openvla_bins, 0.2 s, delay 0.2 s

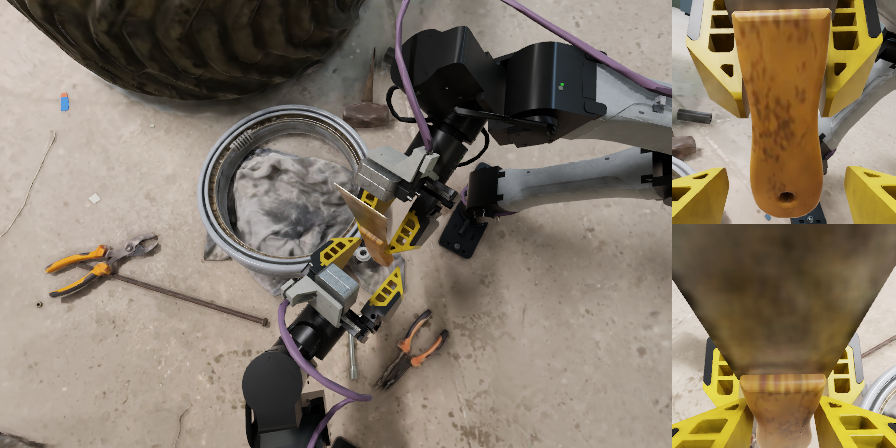R 52 15 426, -52 83 19, -74 -55 38, 32. L 47 46 462, 64 -75 17, 74 55 -39, 60. Camera 723, 0 -20 -98

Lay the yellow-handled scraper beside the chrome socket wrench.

128 128 128 128 128 128 0 128 128 128 128 128 128 163
